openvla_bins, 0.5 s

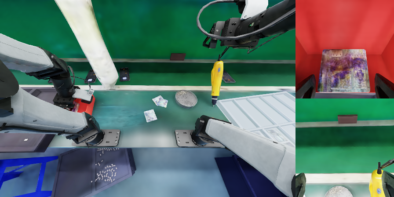R 272 -214 317, -2 -31 95, 100 0 3, 98. L -405 28 439, -40 61 68, 22 79 -58, 76. Camera 425, 0 -61 -80

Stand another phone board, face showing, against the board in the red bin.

128 128 128 128 128 128 255 159 109 105 132 140 117 197
